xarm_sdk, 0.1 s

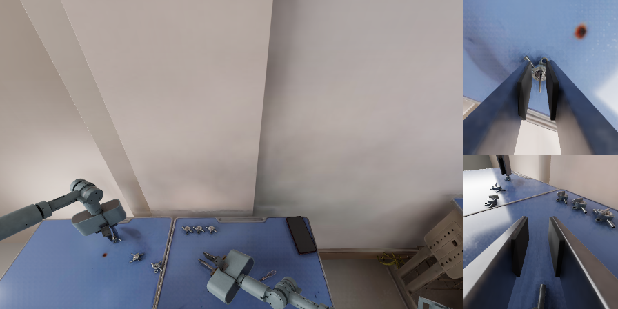R 435 110 36, 54 76 -38, 81 -58 0, 23. L 533 495 28, 0 1 -100, -51 86 1, 16. Base. Camera 72 1 872, 75 1 -66, 0 -100 -1
right.set_servo_cartesian([434.8, 109.9, 35.8, -179.4, -67.9, 54.0])
right.set_gripper_position(218)
left.set_servo_cartesian([532.8, 495.0, 28.0, 179.6, 0.0, -149.5])
left.set_gripper_position(153)
base.move(0.0, 0.0, 0.0)

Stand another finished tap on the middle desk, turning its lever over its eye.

right.set_servo_cartesian([434.6, 109.9, 35.6, -179.4, -67.9, 54.0])
right.set_gripper_position(208)
left.set_servo_cartesian([533.4, 497.2, 24.3, 179.6, 0.2, -149.3])
left.set_gripper_position(159)
